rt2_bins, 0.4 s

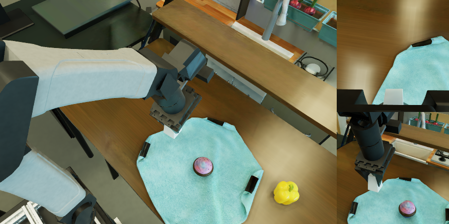R 286 20 72, 37 7 -93, 18 -98 0, 29. Camera 68 -212 619, 37 41 -83, 74 -67 0

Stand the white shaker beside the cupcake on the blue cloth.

0 124 113 113 129 128 127 255
